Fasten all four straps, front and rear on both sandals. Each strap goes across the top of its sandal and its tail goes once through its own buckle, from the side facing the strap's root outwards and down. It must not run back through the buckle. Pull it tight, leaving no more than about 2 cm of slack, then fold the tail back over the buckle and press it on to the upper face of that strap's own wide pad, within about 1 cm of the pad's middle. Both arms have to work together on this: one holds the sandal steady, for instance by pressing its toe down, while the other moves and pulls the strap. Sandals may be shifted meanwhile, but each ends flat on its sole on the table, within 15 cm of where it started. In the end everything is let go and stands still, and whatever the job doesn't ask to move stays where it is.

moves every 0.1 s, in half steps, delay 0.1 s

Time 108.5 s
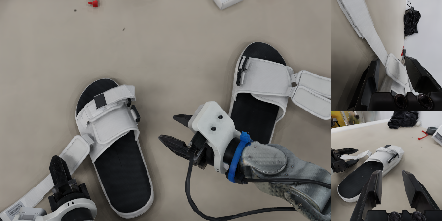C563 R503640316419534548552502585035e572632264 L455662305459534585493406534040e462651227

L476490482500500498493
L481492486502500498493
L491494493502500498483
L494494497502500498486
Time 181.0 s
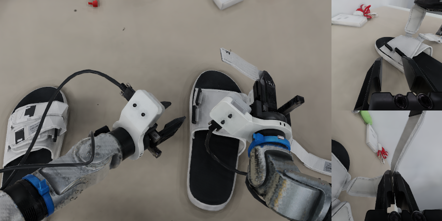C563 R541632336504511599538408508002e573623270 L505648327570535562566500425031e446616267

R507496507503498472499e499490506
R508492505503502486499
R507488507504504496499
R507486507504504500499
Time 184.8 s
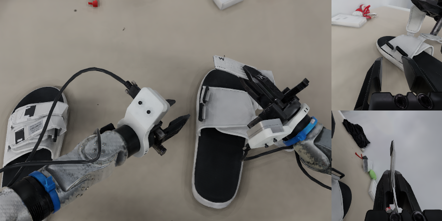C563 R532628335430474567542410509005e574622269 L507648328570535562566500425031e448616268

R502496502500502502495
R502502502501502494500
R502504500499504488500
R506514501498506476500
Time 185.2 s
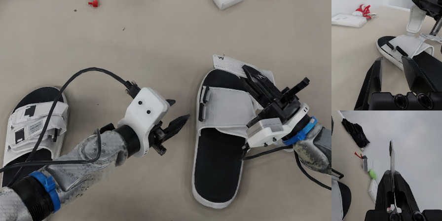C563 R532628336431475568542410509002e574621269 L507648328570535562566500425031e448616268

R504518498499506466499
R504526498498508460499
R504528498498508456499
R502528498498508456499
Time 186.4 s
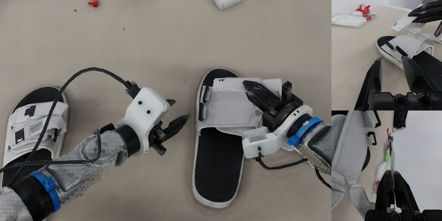C563 R534640335441524577476404512002e582612264 L507648328570535562566500425031e448616268

R508514501501506468499
R510514501501506466499
R508514499501506468499
R506508501502502480499
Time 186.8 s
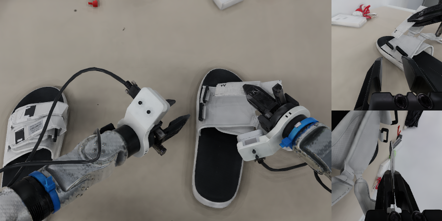C563 R535643335450536579457411514002e582611264 L507648328570535562566500425031e448616268

R504502500503500490499
R504498500
R504498502
R504498502
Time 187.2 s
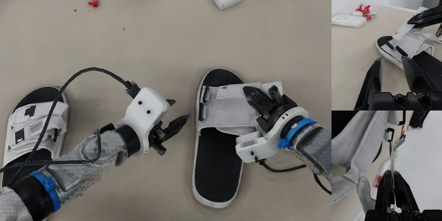C563 R535644335453539579452413514002e582611264 L507648328570535562566500425031e448616268

R504498502
hold
hold
hold
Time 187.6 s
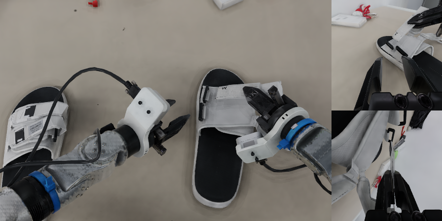C563 R535644335452539579451414513002e582611264 L507648328570535562566500425031e448616268

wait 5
R494502501
R488504501
R486504503
R484506502
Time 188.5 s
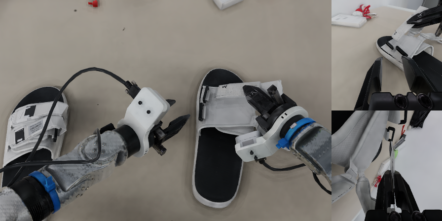C563 R535644336454538580451414513002e582611264 L507648328570535562566500425031e448616268

R480506502
R480506502
R486504501
R490504497
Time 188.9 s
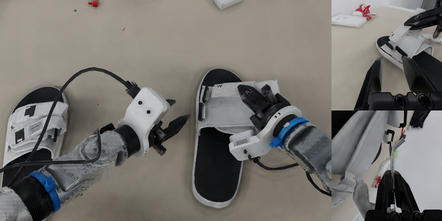C563 R533645336454538580451414513002e581613265 L507648328570535562566500425031e448616268

R492502497
R492502497
R492502497
R492502497
R492502497
R494502497
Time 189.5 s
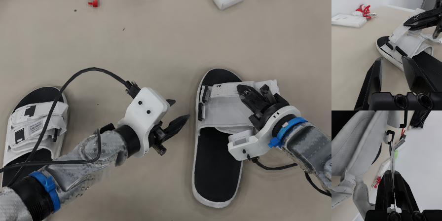C563 R533645336454538580451414513002e581613266 L507648328570535562566500425031e448616268

R496502498
hold
hold
hold
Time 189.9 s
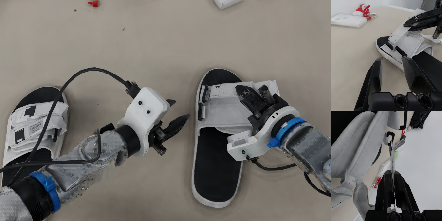C563 R532645336453538580451414513002e581613266 L507648328570535562566500425031e448616268

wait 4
R498500500
R496498498
R494500499
R494504501
R496508504
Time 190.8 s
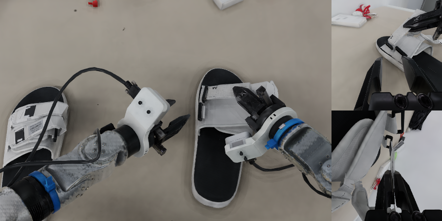C563 R531645335452538579451414512002e580613266 L507648328570535562566500425031e448616268

R495508506
R495508506
R495510506
R495508506
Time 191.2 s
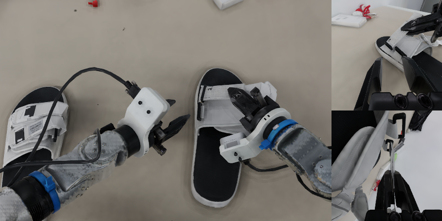C563 R529647336452538579452413512002e579614267 L507648328570535562566500425031e448616268

R495510508
R497506506
R502504504
R506502503
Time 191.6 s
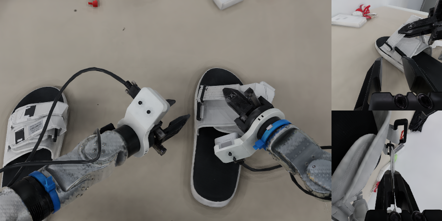C563 R527648336452538579452413512002e578616268 L507648328570535562566500425031e448616268

R506500503
R506500503
R506500503
R504500502
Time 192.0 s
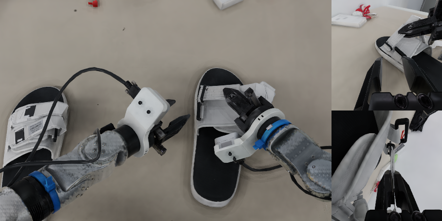C563 R527648336452538579451414512002e578616268 L507648328570535562566500425031e448616268

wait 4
R496502504486508503499 L500502502489490489500
R489506505471518505499 L501504506476478478500
R482506504469520509499 L501506506467468469500
R478508500473518509499 L503508506465468466500
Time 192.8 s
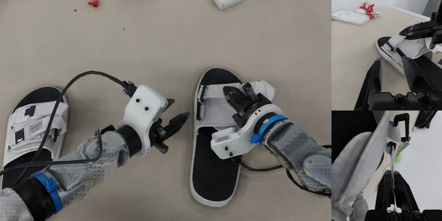C563 R527649337457544579451415521002e577615269 L507648329568534564570492429031e448617268

R480510500483510506499 L501506506465468466500
R480510502491504505499 L503506506467468465500
R484508500 L501506506465466464500
R488506497 L503506506467466465500
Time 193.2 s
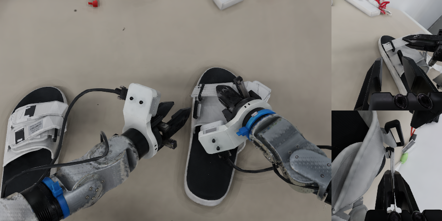C563 R524649339462551577456417534002e574616272 L507650330561535571579465450031e449620267

R490506495 L501504508467468467500e515542487
R490506495 L501504506467468467500e517548486
R491506493 L499500510467468467500
R491506493 L497498512469466467500
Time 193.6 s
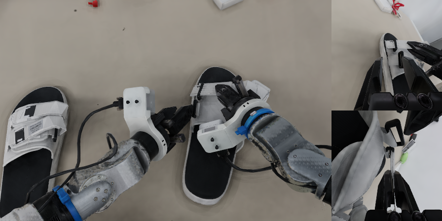C563 R524649339462551577456417534002e574616272 L508653330553539575576438479031e453628265

R493506493 L499504508467466467505
R492506495 L499508508467466467505e536544485
R494506495 L499504506480480478500
R496504496 L494500503491490491500
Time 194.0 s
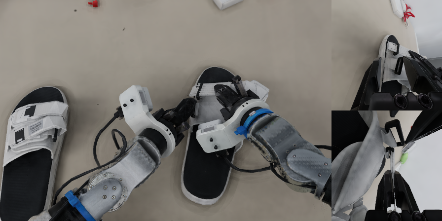C563 R524649339462551577457416534002e573616272 L509653331546544577564423505035e457633264

R498504496
R498504496 L503502494
R498504496 L507502495
R498504496 L507502493
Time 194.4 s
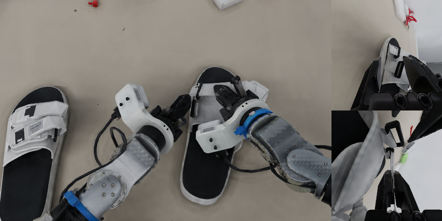C563 R523649339461551577457416534002e573616272 L507653332544545578560421512036e458635264

R500504498 L507502495
R500504498 L505502494
R500504498
hold
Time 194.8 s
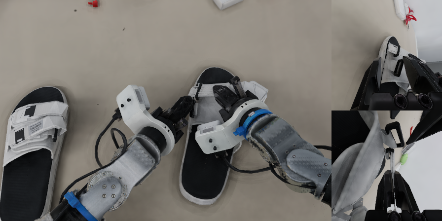C563 R523650339461551577457416534002e573617272 L508654332545545577560421512036e458635263

R502504500
hold
R500502500497502492499 L493502505495500491500
R502500500494502483499 L489506509490498483500
R502500500492500475499 L483506514484496476500
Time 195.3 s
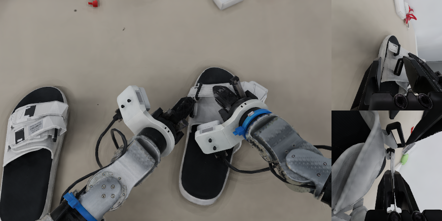C563 R523650338462553576455418536002e573616273 L508654332546546576558420513036e459636263

R504494504494500475499 L483504514484496474500
R503490506500502484499 L485502511490498483500
R503490508501502488499 L491500505495498491500
R503488510501502488499
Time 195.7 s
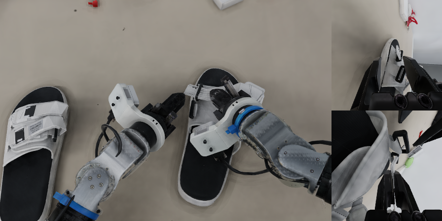C563 R522651337468562572446426540002e571614275 L506655333549546574548415520036e461639261

R499490512501502490499 Le519514494
R495490514503502494499 Le521516492
R495490514504502496499
R494490516506502497499 L494500501
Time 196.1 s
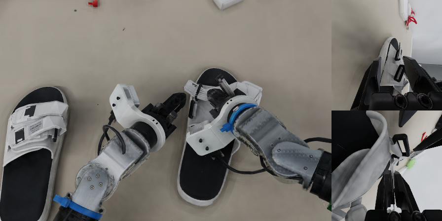C563 R521652338470564571443429541002e570614276 L506655333551545573546414521036e463640261

R499490514506502499499
R501490512506502499499 L504500498e515508495
R503488510 Le513508495
R505488509
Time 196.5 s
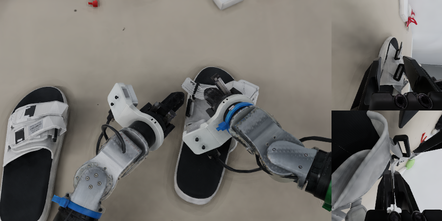C563 R519652338470564571443429541002e568614277 L506655333550545574547414521036e464640260

R505488509 L496504500
R505488509 L500504498
R505488509
R503490508
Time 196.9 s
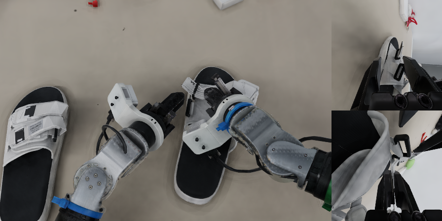C563 R520652338471564571443429540002e568614277 L506655333550546574547414521036e465641260

R503492506
R504494504
R500496502
hold
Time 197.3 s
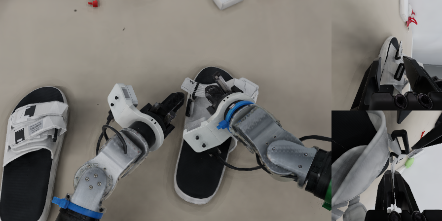C563 R520651339471563572443428540002e568614277 L506655333550546574547414521036e465641261

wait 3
L511496515504504496500
L521490528509508493500
L525494535509510493500
L523500530506508497500
L514504519504504498500e527492515
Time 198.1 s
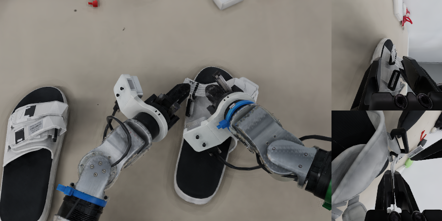C563 R520651339471563572443428540002e568614277 L509654338555540573544412515036e467638264

L513506515e529496511
L506504517
L502506518
L507502515
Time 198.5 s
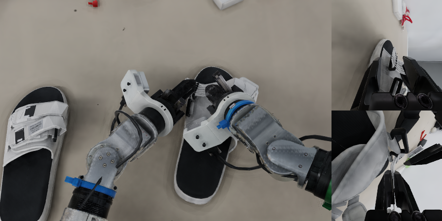C563 R520651339471563572443428540002e568614277 L511655341556539573544411514036e471637266

L509500513502502500496
L511502513
L511502509
L507500507502500500488
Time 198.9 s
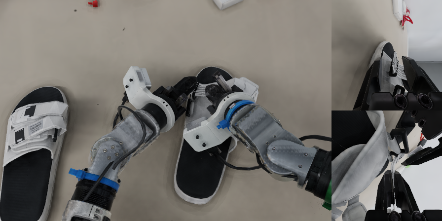C563 R520651339471563572443428540002e568614277 L512656343556539573544411514032e472635268

L506496505502500500488
L504494504502500500483
L504492504502502500488
L504492502502502500494
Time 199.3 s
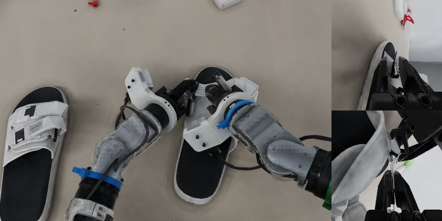C563 R520651339471563572443428540002e568614277 L513657343556539573543411515013e473634269

L504492502
L502494502
L502494502
hold
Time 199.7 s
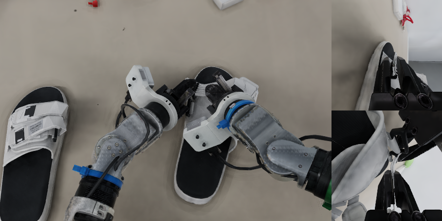C563 R520651339472563573443428540002e568614277 L513656344556539573544411514009e473634269

L500498500502500500490
L500500500500500500490
L500500500500500500495
hold
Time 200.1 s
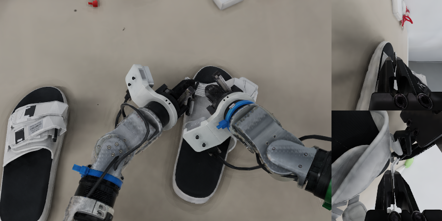C563 R520651339471563572443428539002e568614277 L513656344556539573544411513003e473634269

hold
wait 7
R502498500500500500514
R502496500500500500507
R503490494500500500506
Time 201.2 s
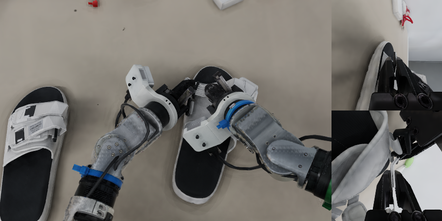C563 R520651339472563573443428540008e568614277 L513656344556539573544411513003e473634269

R503484488
R506480480498502502500
R508478477
R509476469495504510500
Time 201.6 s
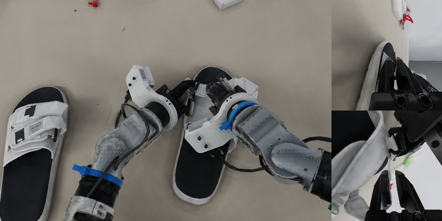C563 R521648337472562573443428540011e570613276 L513656344556539573545411513003e473634269

R508478463492508517500
R506484456489512527500
R504490454489516535500
R504494456486522543505
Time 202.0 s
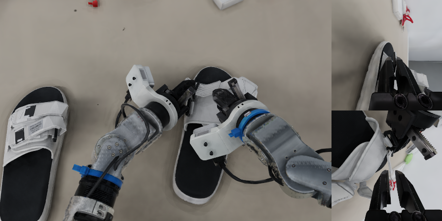C563 R523644331469562572454424546011e575612272 L513656344556539573545411513003e473634269

R500494456485524549505
R502496458485526553500
R502496458485526555500
R504496458485528555500
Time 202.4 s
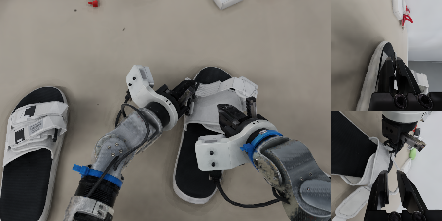C563 R524643325463559572482420557016e578616268 L513656344556539573544411513003e473634269

R500494458485528555500
R497496464483526553506
R497500468479524550506
R496504476475524548500
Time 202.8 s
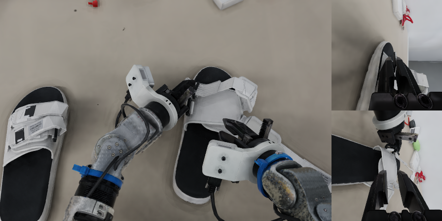C563 R525643317457554573523429566020e579626261 L513656344556539573544411513003e473634269

R496508478471522547500
R493516485466520545500
R491522489462518543500
R489528493458516542500
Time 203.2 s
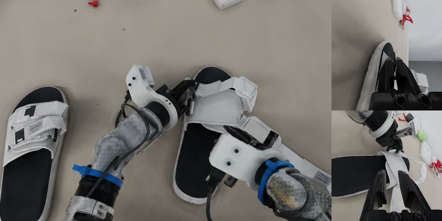C563 R524644315452552571549449571021e576634257 L513656344556539573544411513003e473634269

R491534491454516540500
R491540491458512536500
R491544491463510531500
R491548489471506525500
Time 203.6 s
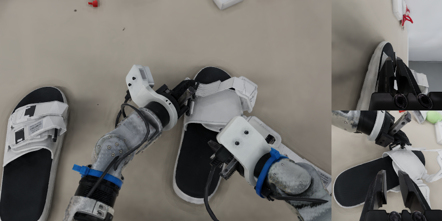C563 R523649316446556563567484572021e569640257 L513656344556539573544411513003e473634269

R491552487476504520500
R495560485485500513500
R496562483491498509500
R498570480496496504500
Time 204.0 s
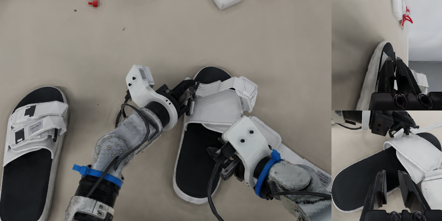C563 R523657315441555559571501570021e567643253 L513656344556539573544411513003e473634269

R510584475494498497500
R515578473489500493500
R519574472481502488500 L504496498
R521572470475506486500 L506494499
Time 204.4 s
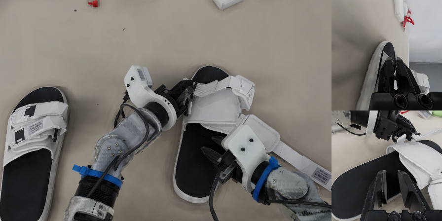C563 R521658316435544562568499573021e568645248 L512657344554540574545412515003e473634269

R523572470473506485500 L506494499
R523572468473506485500 L506494499
R523572468473506485500 L504494498
R523572468473506485500 L504494498
R523572468473506485500 L504496498
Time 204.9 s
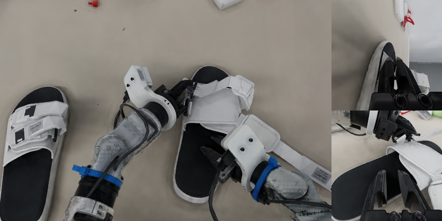C563 R521658317435544562568498573021e568645248 L512657344555540574545412515003e473634269

R523572468473506485500 L506496499
R523572468473506485500 L506496499
R523572468473506485500 L490502501
R523572468473506485500 L475510506
R523572468473506485500 L463510510504498500498
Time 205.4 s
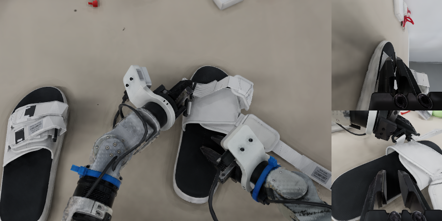C563 R521658317435544562568498573021e568645248 L512657344556539573544411513002e473634269

R525572468473506485500 L450510515504492504498
R525572468473506485500 L438506520507484509498
R527572468473506485500 L427504525509480511498
R527572468473506485500 L420498532511474513498
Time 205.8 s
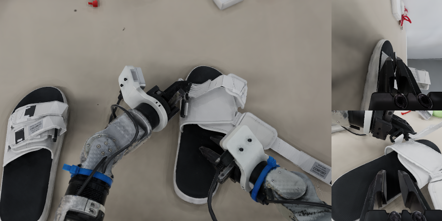C563 R520658317435544562568498573022e567645248 L509657344559535573543410509002e471633269

R525572466473506485500 L416494536511472513498
R524574464471504485500 L424494533509474511498
R522572464471504487500 L426490533509474511498
R522572462471502487500 L428488533509474509498
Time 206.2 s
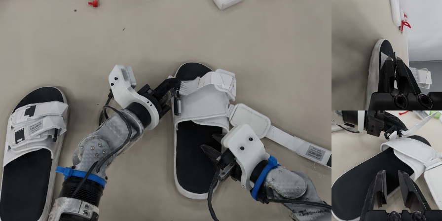C563 R521658318436544563569497572022e567645248 L505657346555535576546411507002e469633269

R520572462471502487500 L431486531509474509498
R520572462471502487500 L448490521507482507498
R520572462471502487500 L454488520506484505498
R520572460471502487500 L454490520504486504498
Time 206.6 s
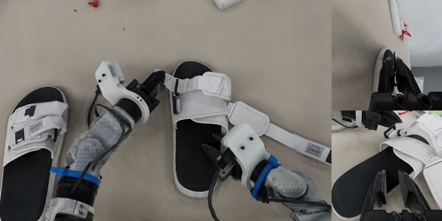C563 R521658318436544563570497572022e567645248 L499655348548533581548413507002e468633269

R520572460471502487500 L464494515502490504498
R520572462471502487500 L467496513502492504498
R518572460471502487500 L467498513502490504498
R520574460471502487500 L469500511500490504498
